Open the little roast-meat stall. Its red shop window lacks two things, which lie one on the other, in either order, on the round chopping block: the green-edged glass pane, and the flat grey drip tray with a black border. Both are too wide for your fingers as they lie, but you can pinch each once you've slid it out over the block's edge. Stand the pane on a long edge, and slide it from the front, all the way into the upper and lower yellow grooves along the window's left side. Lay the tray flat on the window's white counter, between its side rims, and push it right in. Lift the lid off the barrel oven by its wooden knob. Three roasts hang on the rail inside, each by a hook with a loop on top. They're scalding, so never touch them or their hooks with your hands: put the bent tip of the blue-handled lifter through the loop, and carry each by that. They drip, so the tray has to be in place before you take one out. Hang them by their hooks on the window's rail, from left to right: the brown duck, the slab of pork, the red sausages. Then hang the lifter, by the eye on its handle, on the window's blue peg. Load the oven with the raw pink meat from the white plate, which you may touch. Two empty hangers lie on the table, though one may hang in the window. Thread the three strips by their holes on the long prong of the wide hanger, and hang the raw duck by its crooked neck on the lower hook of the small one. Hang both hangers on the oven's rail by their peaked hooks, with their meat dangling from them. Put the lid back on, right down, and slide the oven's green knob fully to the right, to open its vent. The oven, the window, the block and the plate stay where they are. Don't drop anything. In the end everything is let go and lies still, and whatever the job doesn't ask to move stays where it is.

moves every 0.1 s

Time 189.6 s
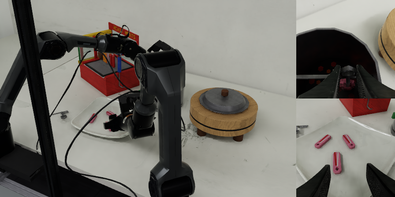C530 R478661496466542584593500537048 L523646548568566533544499410022

L496501505
L495501505
L495501505
L496501504
L497501502
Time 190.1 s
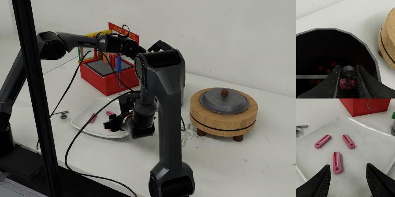C530 R478661496466542584593500537048 L523646548568566533544499410022

L497501502
L497501502
L497500502
L498500502
L498500502
L498500502
L498500501
L498500502
L498500501
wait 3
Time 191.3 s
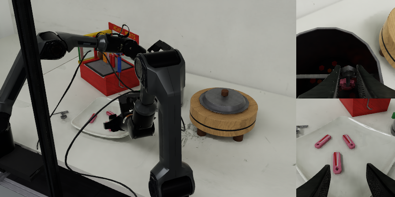C530 R477661496466542584593500537048 L523646548567566533544500410022

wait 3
L500501499500500500514
L500501499500500500511
L492490495500500501508
L488471490
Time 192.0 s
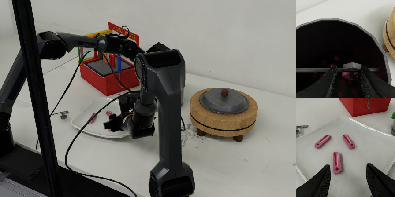C530 R477661496466542584593500537048 L520649548564570532545501410032

L481464487502503499500
L478461486502504500500
L474467489505509503500
L471475491505512506500
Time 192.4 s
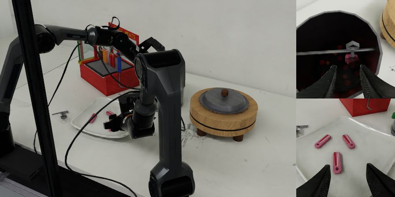C530 R477661496466542584593500537048 L510643545560574530539506408032

L468482492506515509500
L467485492506515511500
L467487492507516511500
L467488492507516511500
